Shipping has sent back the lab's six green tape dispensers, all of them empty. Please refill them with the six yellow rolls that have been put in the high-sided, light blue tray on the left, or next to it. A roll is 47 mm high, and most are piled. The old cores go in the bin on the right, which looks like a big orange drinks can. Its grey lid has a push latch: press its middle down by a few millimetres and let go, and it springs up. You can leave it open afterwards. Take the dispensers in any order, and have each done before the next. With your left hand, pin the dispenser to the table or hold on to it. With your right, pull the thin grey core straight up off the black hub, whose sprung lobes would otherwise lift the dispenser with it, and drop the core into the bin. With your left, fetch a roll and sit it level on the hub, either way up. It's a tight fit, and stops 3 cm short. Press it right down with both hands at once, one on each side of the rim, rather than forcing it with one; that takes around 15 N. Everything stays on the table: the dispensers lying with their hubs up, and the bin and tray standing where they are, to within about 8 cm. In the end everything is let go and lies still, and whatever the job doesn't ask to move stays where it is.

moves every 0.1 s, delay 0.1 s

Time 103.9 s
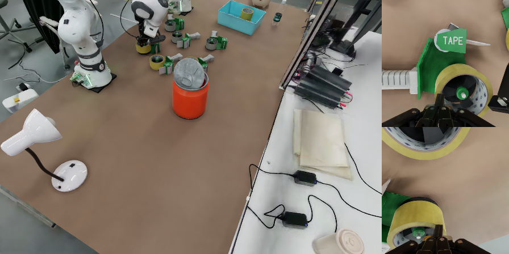C554 R432699549456587522433484428000e396549495 L433700569501599488506488401000e498574657

R500509501 L500509500
R501507500 L500507500
R500505500 L500506500
R498505499 L501506501
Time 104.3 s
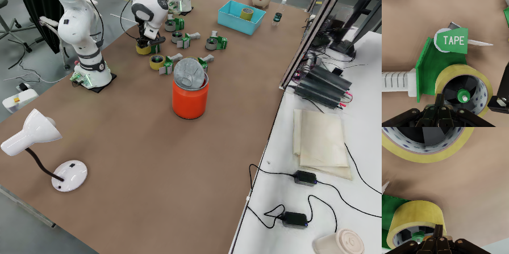C554 R432701549456587522433484428000e399550495 L433702569501599488506488401000e498575656

R497504499 L501505501
R497504499 L501505502
R498503500 L501504502
R499503500 L501503502
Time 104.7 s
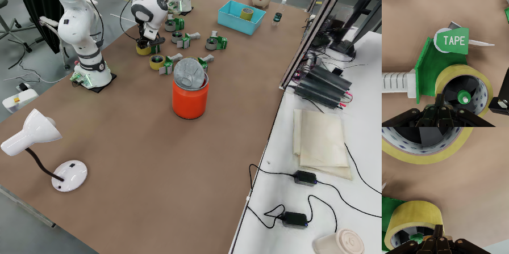C554 R432702548456587522433484428000e399550495 L433703569501599488506488401000e498575656

R499502500 L501503502
R499502500 L501503502
R499502500 L501503502
R499502500 L501503502
R499502500 L501503502
R499502500 L501503502
L501503502
L501503502
L501503502
L501503502
L501503502
L500503502
L500503502
R500491501 L501493503
R500480501 L501483505
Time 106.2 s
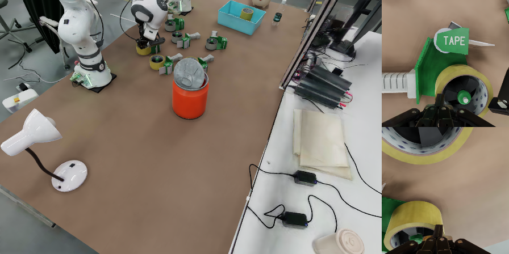C554 R432702548456587522433484428000e398550495 L433703569501599488506488401000e498575657

R507478510501497496514 L508479516
R513484518502494492506 L515482526502502500500
R514495522502492492540 L519492533502503500500
R515499519501493493540 L517495531502503501500
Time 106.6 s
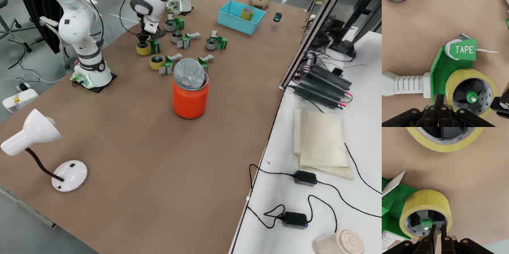C554 R435696553462590521437491423010e392549495 L437696576501599489505489401000e500568663

R516499518501493493540 L516496531502502501500
R515499519501493492540 L516495531502502501500
R513499518501493492540 L518496530502503500500
R513499518501493493540 L517496532502503500500
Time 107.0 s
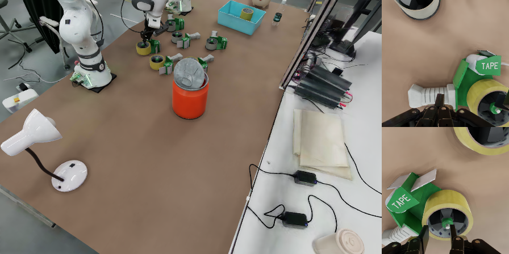C554 R440696561470593519445499416040e395550497 L445695589501600492501492400000e502561672

R513499518501493493540 L517496531502502501500
R514499519501493493535 L519496530502502502500
R512499520500492493527 L520497529502502503500
R511499522500492493518 L520497528503502503500
